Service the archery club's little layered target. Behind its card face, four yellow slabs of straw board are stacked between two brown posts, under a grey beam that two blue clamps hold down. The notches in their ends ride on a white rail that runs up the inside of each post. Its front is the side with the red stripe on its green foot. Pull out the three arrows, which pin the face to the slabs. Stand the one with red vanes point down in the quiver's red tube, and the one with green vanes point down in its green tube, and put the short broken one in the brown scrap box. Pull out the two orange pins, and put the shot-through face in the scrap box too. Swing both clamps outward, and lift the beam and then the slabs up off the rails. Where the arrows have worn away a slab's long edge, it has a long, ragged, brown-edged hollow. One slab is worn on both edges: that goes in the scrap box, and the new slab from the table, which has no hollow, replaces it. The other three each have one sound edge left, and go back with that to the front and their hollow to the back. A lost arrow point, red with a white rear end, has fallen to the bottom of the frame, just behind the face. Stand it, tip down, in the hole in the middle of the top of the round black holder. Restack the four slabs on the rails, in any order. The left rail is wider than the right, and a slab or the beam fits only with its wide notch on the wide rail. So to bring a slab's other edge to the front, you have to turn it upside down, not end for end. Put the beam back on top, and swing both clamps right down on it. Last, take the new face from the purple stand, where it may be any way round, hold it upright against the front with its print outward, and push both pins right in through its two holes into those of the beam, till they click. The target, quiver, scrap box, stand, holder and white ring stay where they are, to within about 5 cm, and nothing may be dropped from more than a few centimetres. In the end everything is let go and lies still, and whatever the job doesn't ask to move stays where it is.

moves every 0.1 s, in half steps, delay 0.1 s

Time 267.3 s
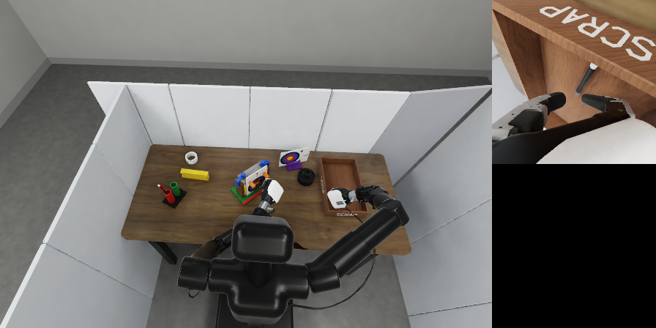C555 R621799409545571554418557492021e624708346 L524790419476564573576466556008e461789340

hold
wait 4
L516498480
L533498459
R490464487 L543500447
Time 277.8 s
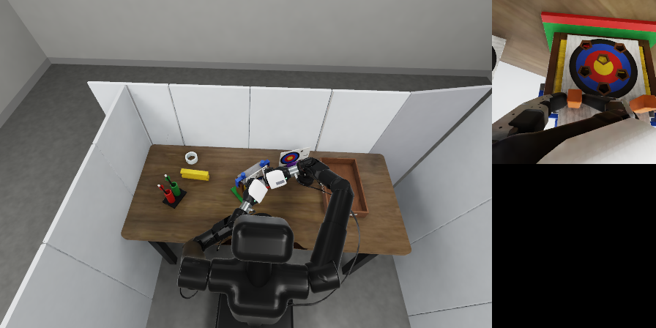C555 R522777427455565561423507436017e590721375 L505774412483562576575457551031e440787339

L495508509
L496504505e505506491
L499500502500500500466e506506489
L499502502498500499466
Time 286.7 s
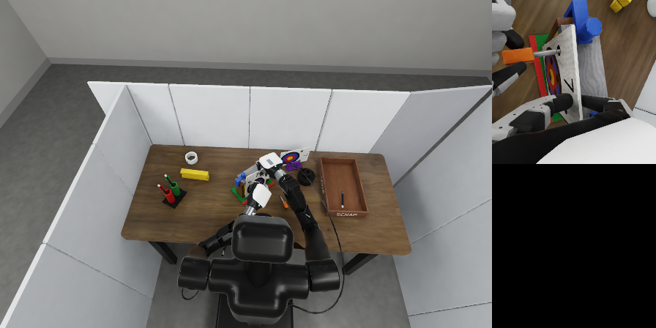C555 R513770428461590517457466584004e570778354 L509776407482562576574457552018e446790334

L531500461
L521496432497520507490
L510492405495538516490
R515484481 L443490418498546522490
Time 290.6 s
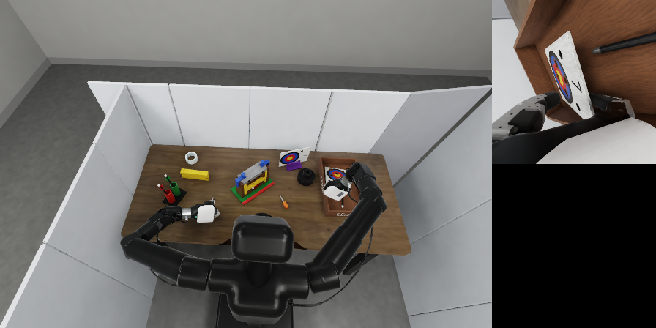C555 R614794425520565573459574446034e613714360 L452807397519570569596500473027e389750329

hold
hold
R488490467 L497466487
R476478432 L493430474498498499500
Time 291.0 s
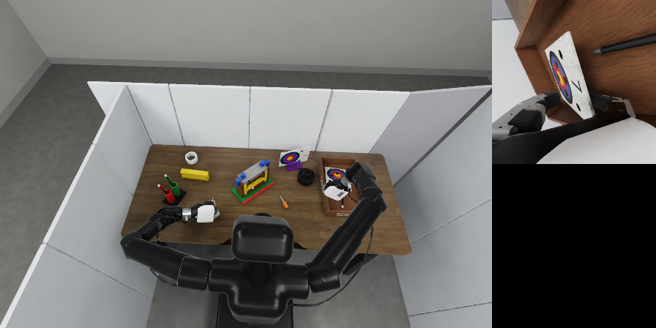C555 R613794424521565573459574447035e614713359 L453807397519570569596500473027e388749328

R470468417500504513500 L501396480497476485500
R471460425504510524500 L509382492496454473500
R466454450506526543500 L538384507494450467496
R460446470506538559500e540482437 L562388522494452467500
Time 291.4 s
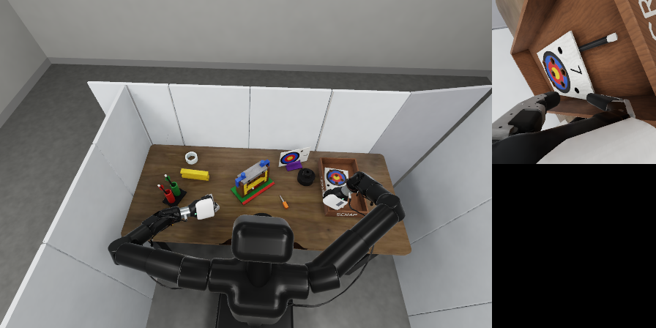C555 R608790410519567572448569450035e622705348 L454788395512571569599486496027e383743323

R438434497505546561494e526484454 L580392541495454468492
R421432508499548556494 L594394550496456466493
R397430520495546550491 L602398559499458466491
R379428529494542546494 L609402562499460466494
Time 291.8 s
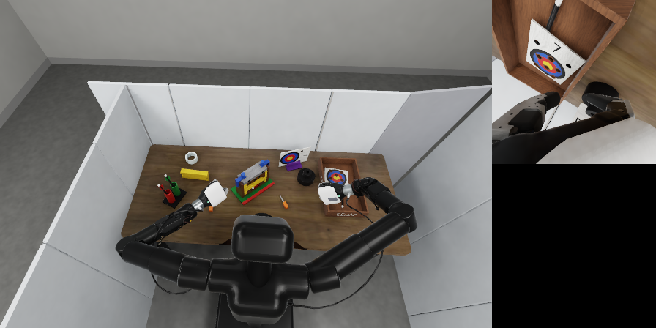C555 R595779409515573566411539476033e627703340 L465771404500574567588469534020e390751329

R371434532490538541493 L618412567497458462493
R370440534488536534495 L622416572499456460495e701596623
R364446535485534531493e456476555 L626440570495452458493e740596598
R360448536483534530495e447476563 L624464569490446451500
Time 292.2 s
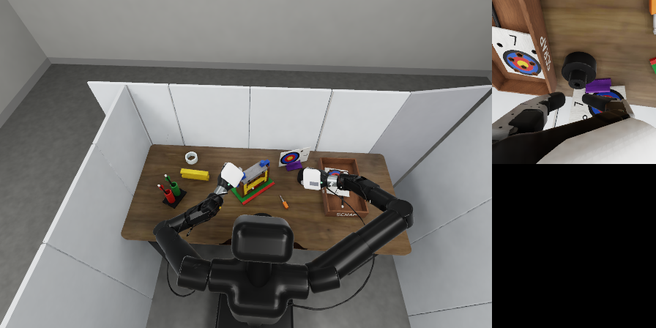C555 R572767416513583555401510507020e624701344 L483756418493575565562452562003e418766349

R361450542483534525495 L604514550486444450500
R361456539478534524500 L582548535485444455500e729562464
R355460540474534526500 L550566515487466472500e660560436
R352464543474536526500 L530578498485486483500
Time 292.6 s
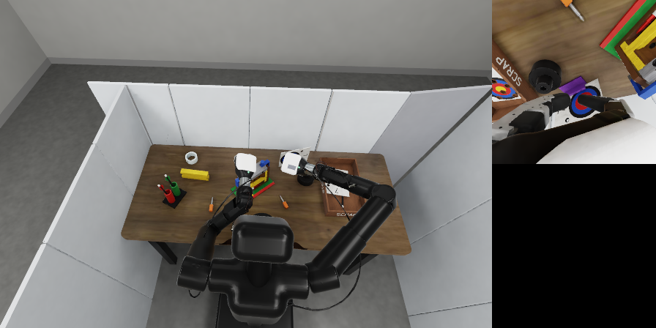C555 R547760424509593536407495536010e612699357 L498756429491580560518442580000e458778354

R354476544467540525494 L501564496494494495500
R358488542460546527494e386530575 L491552498e524532448
R377508537456546526500e393544563 L491532498e529524457
R392526529451546530500 L498520496
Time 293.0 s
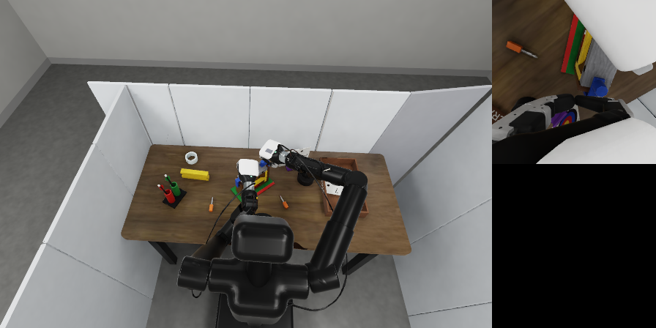C555 R521756431498600509424493564000e593701371 L500766428492582557512444582000e468785344

R440548521464532520500 L498506499
R473552517484518510500 Le527504483
R495552506492508504500 Le529504483
R505550507
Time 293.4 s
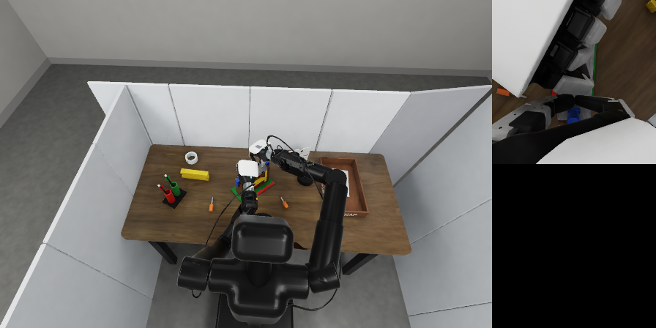C555 R509764434487599489437500578000e581709377 L499767428492582556512445582000e472787341

R503530505
R500514503
R496502502
R496498502
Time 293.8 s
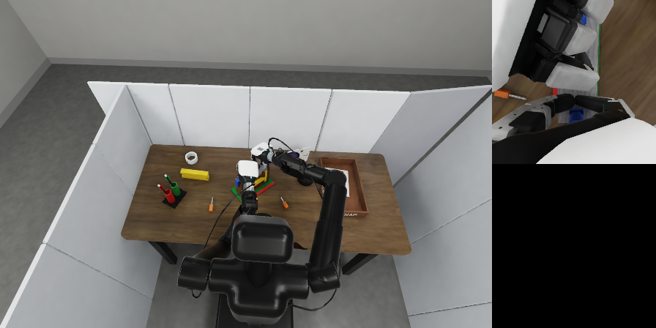C555 R511769435487598488439502579000e581712378 L499768428492583556511445583000e473787340

R496498502
R496498502
hold
hold
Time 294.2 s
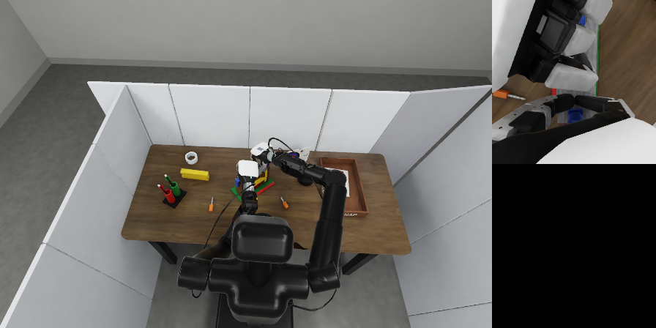C555 R511769435487598488439501579000e581712378 L499767428492582556512445583000e474787339

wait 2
R514492511 L486496492
R529482521 L471490485498500499500
R536478526 L465486480
R537478527 L461486479
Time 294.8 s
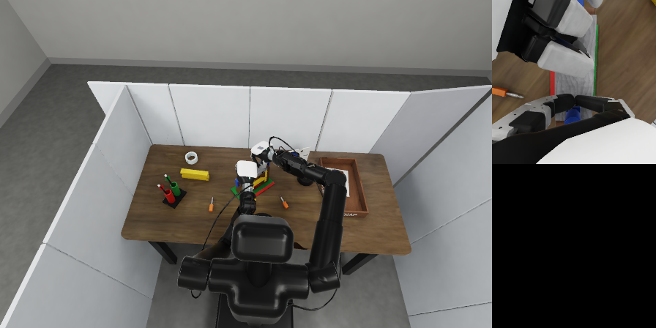C555 R512768436486598488437501578000e581712378 L498766426493582556512445582000e473788339

R539480529 L461488479e489508488
R539480529 L459488477e492508488
R541484528 L462492477
R541490528 L463494476
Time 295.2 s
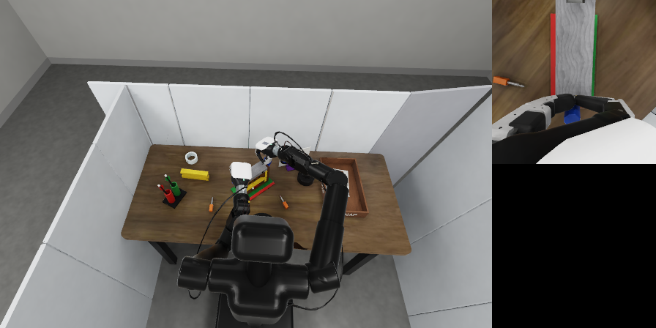C555 R517765441486598488437500578000e583711377 L491763422493582556512445582000e470789337

R540496527 L462496474
R538498526 L462498474
R527498517 L474500484
R515498507 L487502494
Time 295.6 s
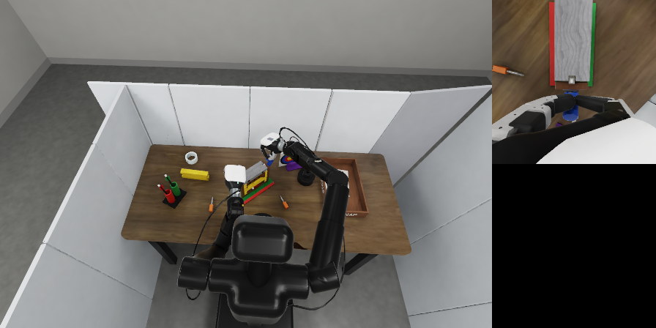C555 R522763446485598489438499578000e583711377 L485762417493582556512445583000e467790335

R507502501 L498502499
R506502499 L498502499
R506502499
R506502499
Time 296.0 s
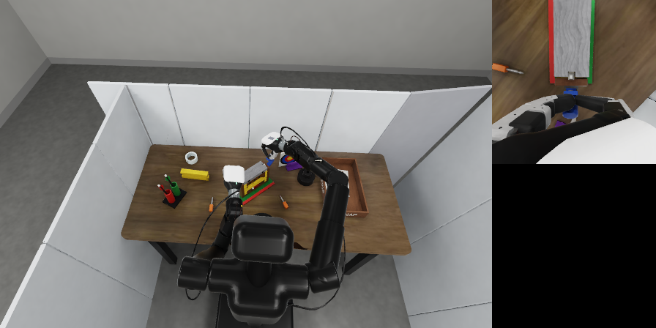C555 R523763446485598489438499578000e583711377 L484762417493583556511445583000e466791335

R506500499
hold
hold
hold
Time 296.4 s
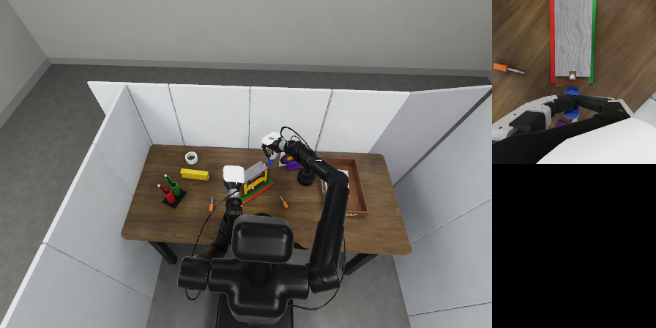C555 R524763446486598489438500578000e583710377 L484762417493583556511445583000e466790336

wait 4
R494464495 L511470506
R488430490 L521438509
R481416457503502500514 L499414494522508498500
R469414424504500501507 L474402474543518494500
R461452405503496500520 L424452441544516490500
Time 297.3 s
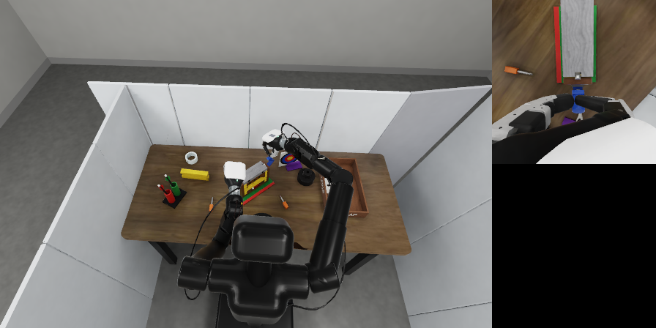C555 R523754442487598488441501580003e586705375 L486751416497579562515439578000e464789338

R457480406503496500521 L392500421541512484500
R450504419501496498533 L375538410529504477500
R447516432501496498526 L373556408520498475500e431538293
R445526456501496498534 L381566409511492473500e478520292
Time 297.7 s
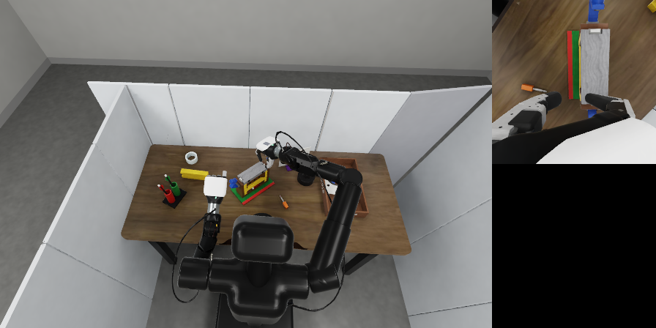C555 R516751425485598488441501580035e588697372 L469748402515557580512418556000e444796316

R456524485510496490526 L383572409505488468500
R453542526507498495521 L391576409498484468500
R455564562505498494513 L392580411495480471500e530474339
R470564553503500497508e435534527 L399584411491476470500e554468359
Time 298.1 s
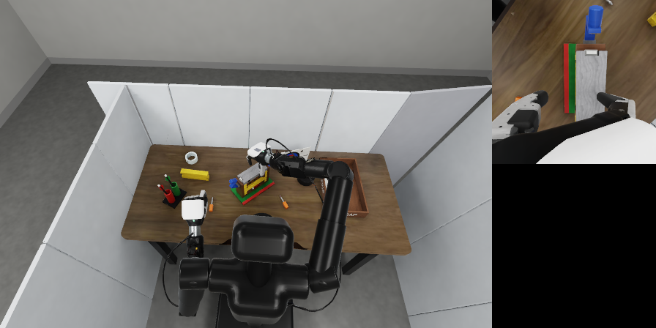C555 R506756425488599491439500579067e577689373 L450759385525547585490414550000e441796281

R487558526e456520516 L403586409489470468500
R497542507 L409586409485468470500
R497534503 L415588408481466472500
R496522499 L447556442487478484500
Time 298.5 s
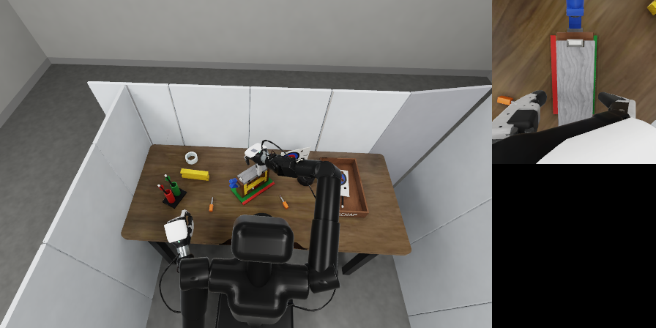C555 R504766430489599491439500579070e570693377 L433774369520547586463423551000e450790259

R494512498e489500501 L479524475495490496500
R496504499e490496500 L495502496
R496502499
R494498501
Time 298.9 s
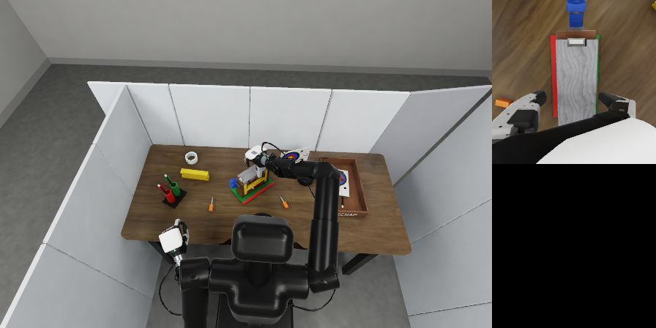C555 R505769430490599490439501579070e569695377 L428779363517550585456427552000e453787253

R493496499
R496498499
hold
hold
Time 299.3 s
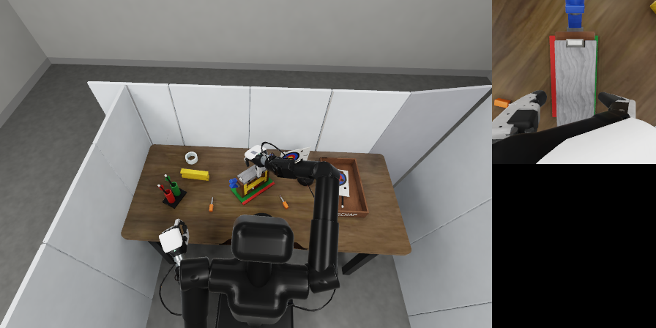C555 R504769430489599491439501579070e568695377 L428779363516550585456426552000e453787253

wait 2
R499512502
R499526502
R497532500
R500538497e479508504
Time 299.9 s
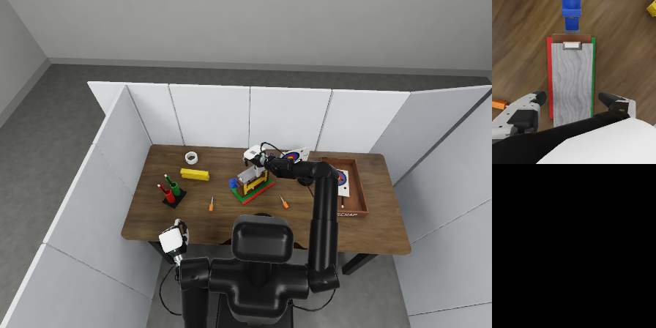C555 R503770430488599492439499579070e567695377 L428779363516550585456426552000e453787253

R501524498e476496501
R504510501
R503496505501500498460
R501496506502500501460
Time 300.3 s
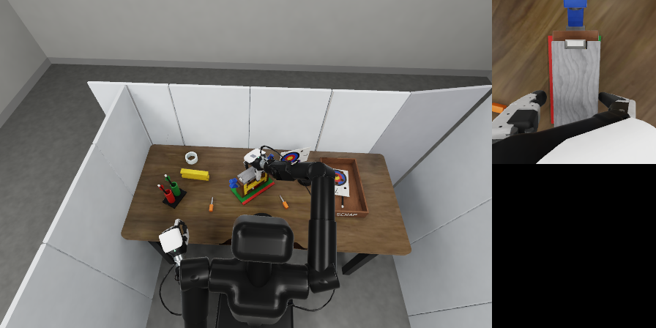C555 R504775430489599490439501579063e565696378 L428779363516550585456426552000e453787253

R500500503500500500460
R502500501500500500460
R502500501500500500460
hold
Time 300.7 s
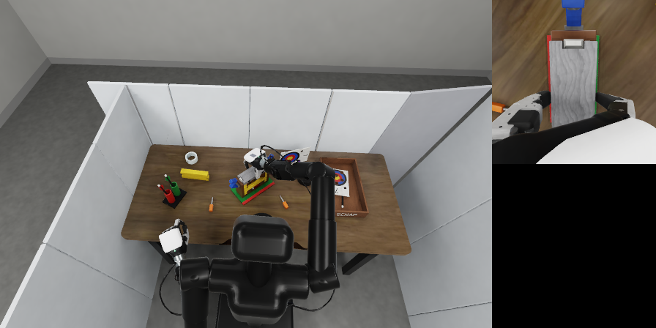C555 R503774430489599491439501579056e565695378 L428779363516550585456426552000e453787253

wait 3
R502490501
R503480503
R499454502
R491430498e489442481
R494408495502492501490e496428473
R501398496506482499490
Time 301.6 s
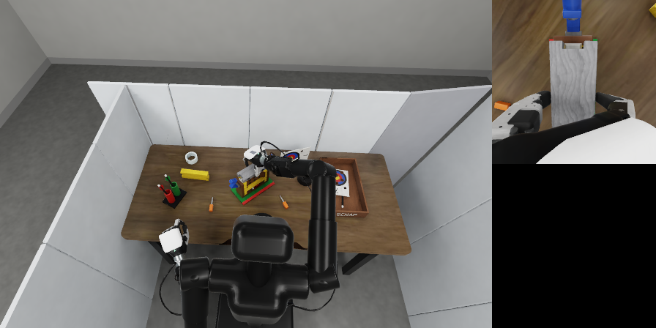C555 R503767430489599489438502578056e565690376 L428779363516550585456426552000e453787253

R513448452504468498490
R523500408503456500490
R523550380497458500490
R527576378494466501490
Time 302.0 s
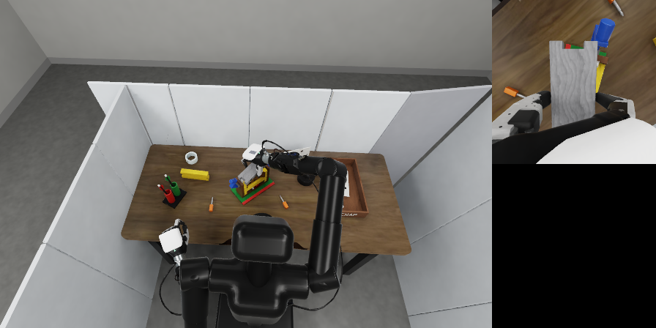C555 R504758419491599491421499561056e570682372 L428779363516550585456426552000e453787253

R526590385494470501490e544542510
R525596389496472499490e537554514
R520602395494472501490
R517606399494470501490
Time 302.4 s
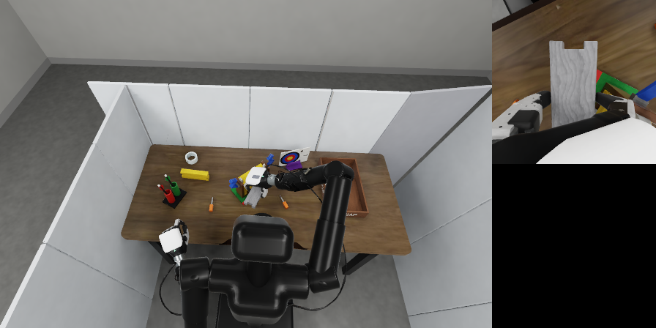C555 R508775398495599489409500541056e577689373 L428779363516550585456426552000e453787253

R513610420494468501490
R510614439494468501490
R504592463494480501490
R502568488496496499490e505568509
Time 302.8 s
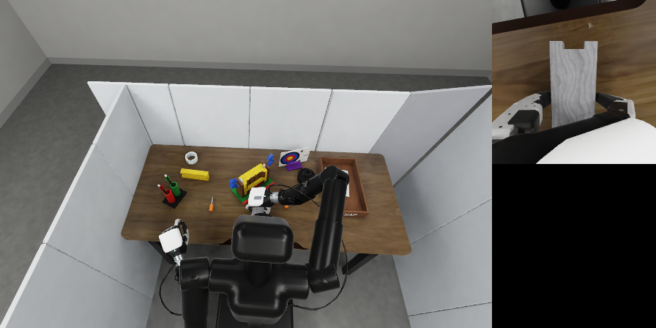C555 R511795384498599487402500520056e578702377 L428779363516550585456426552000e453787253

R497550497e509558505
R496542499
R497526497499500502528
R498514496500500500528
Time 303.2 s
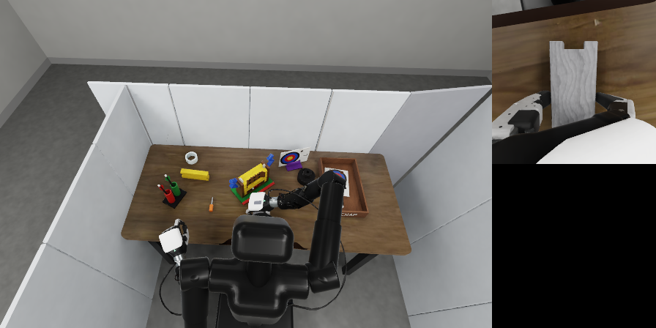C555 R511804384498599485402500519056e579712378 L428779363516550585456426552000e453787253

R500504497500500500521
R498502499500500500506
hold
hold
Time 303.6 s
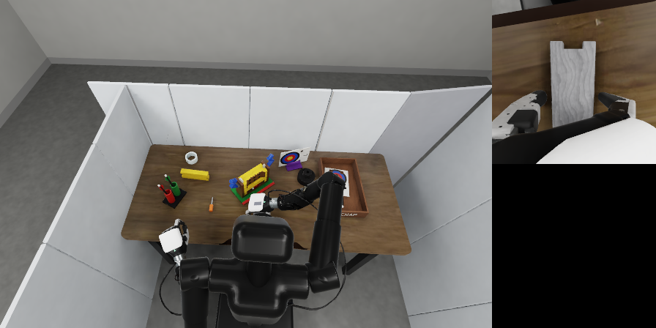C555 R511805383498599485402501519069e579712378 L428779363516550585456426552000e453787253

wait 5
R503460505
R505422509
R497382516499516494500
R496364525500534490500
R485362550503536490496e502392468
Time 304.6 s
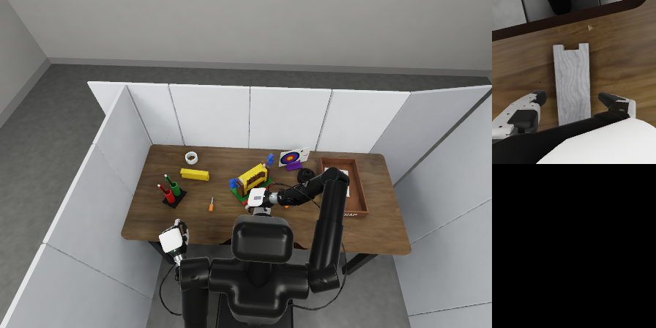C555 R511791385499598482404504528070e579702377 L428779363516550585456426552000e453787253

R479370573505536491500e490406471
R474390602508536496500
R472404621508534499500
R473432632507536501500
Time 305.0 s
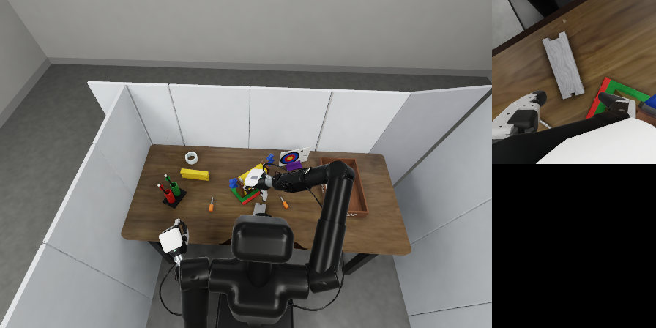C555 R507767403499599483417508555070e576686373 L428779363516550585456426552000e453787253

R472454637507538503500
R478502629509540508496
R483540620508542512500
R495562570502528507500
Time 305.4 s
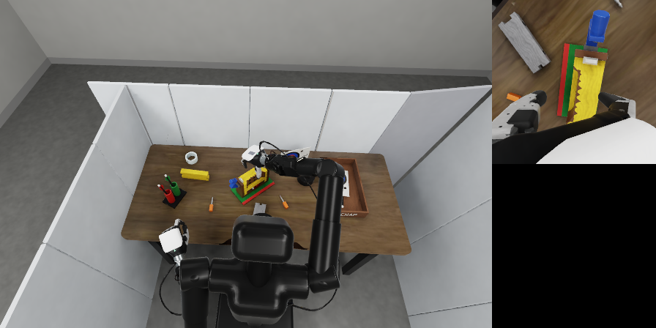C555 R503762426492599491432501574069e569687374 L428779363516550585456426552000e453787253

R501562524499512502500e473538514
R499546502e479516506
R500536497500498500500
R500518500
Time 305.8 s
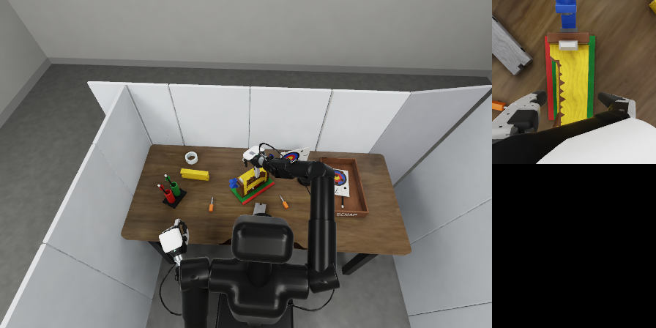C555 R502772431489599492439500579068e564695378 L428779363516550585456426552000e453787253

R501510498
hold
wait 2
R500512500
R500522500
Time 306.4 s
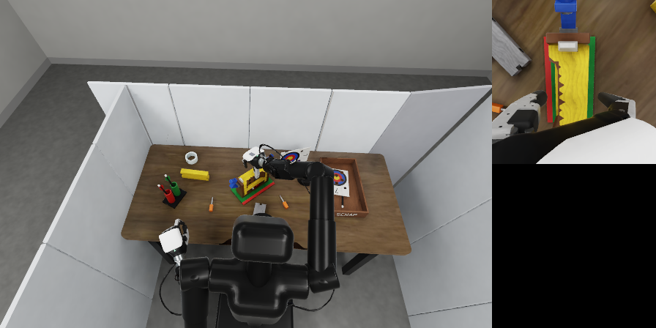C555 R502773431489599491439500579068e564696378 L428779363516550585456426552000e453787253

R501530498
R501532498
R501528498e479504501
R501524498e476498501
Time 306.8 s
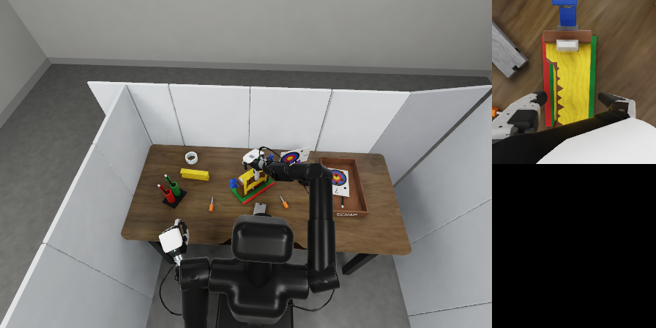C555 R502778431488599491439500579068e563699379 L428779363516550585456426552000e453787253

R503512500
R499496504
R498490506502500501460
R497492503502500501460e491490498
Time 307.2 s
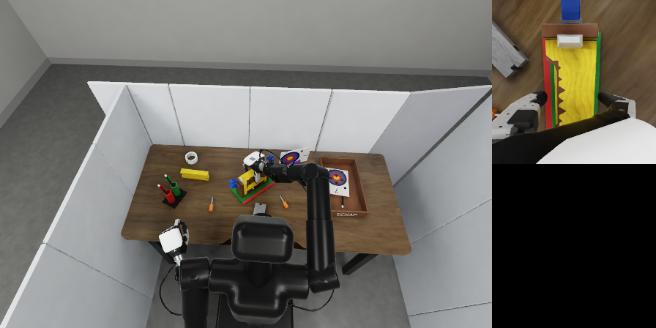C555 R503782431489599491439501579056e561700379 L428779363516550585456426552000e453787253

R499496502500500500464e491490498
R497494500501498498464
R497494500500500500464
R499496502
